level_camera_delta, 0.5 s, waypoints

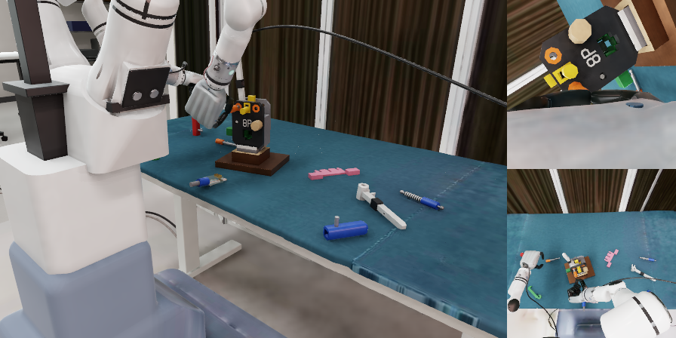R -67 213 980, 50 40 77, -59 81 -3, 0, tips -6 103 109, -25 105 143, -24 69 86, -40 74 73, -55 78 62. L -140 261 1212, 27 96 -2, 72 -19 67, 26, tips -12 95 119, 3 120 150, 10 72 83, 28 75 80, 45 79 71. Camera 377, 0 35 94, 100 0 0

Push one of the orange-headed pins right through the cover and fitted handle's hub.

R500500500i500500500 L508567549464465489510t500500500i500501500
